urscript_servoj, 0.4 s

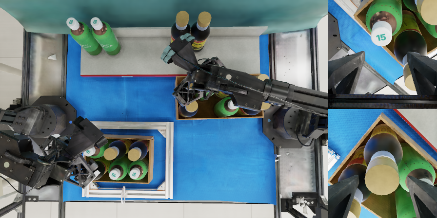R joints -14 5 -1 -5 77 34, 117 -71 237, 12 13 -98, 67 -74 -1, 55. L joints -24 -22 20 -1 92 -72, -99 248 266, 0 2 -100, -66 -75 -1, 48. Camera 3 2 870, 6 2 -100, 0 -100 -2
servoj([-0.2442, 0.0870, -0.0206, -0.0808, 1.3507, 0.5955]) # right
rq_move(22) # right
servoj([-0.4154, -0.3880, 0.3563, -0.0133, 1.6082, -1.2550]) # left
rq_move(54) # left

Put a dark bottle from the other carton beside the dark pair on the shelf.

servoj([-0.2415, 0.0970, 0.0058, -0.0881, 1.3374, 0.6007]) # right
rq_move(203) # right
rq_move(58) # left
